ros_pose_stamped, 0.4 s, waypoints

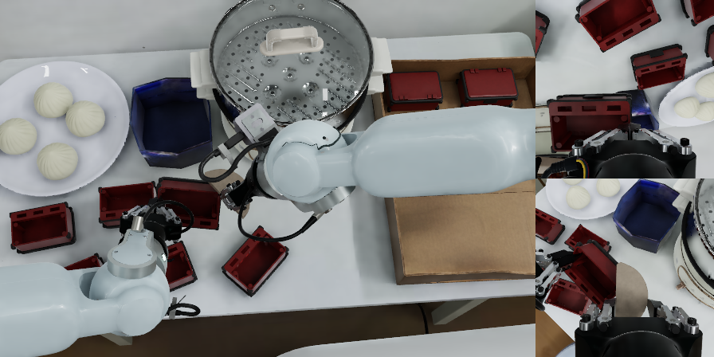R 448 40 208, 26 31 -92, 59 -80 -11, 45. L 458 171 173, 72 -1 -70, 14 98 13, 3. Camera 91 18 1094, 39 -3 -92, -8 -100 0
right_pose: {position: {x: 0.4480, y: 0.0398, z: 0.2082}, orientation: {x: -0.934, y: -0.293, z: -0.172, w: 0.112}}
right_gripper: {position: 0.0450}
left_pose: {position: {x: 0.4583, y: 0.1715, z: 0.1732}, orientation: {x: 0.091, y: 0.916, z: 0.033, w: 0.389}}
left_gripper: {position: 0.0026}

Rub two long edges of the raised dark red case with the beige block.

right_pose: {position: {x: 0.4474, y: 0.0572, z: 0.1991}, orientation: {x: -0.939, y: -0.261, z: -0.166, w: 0.150}}
right_gripper: {position: 0.0000}
left_pose: {position: {x: 0.4538, y: 0.1816, z: 0.1778}, orientation: {x: 0.176, y: 0.863, z: 0.073, w: 0.469}}
left_gripper: {position: 0.0000}
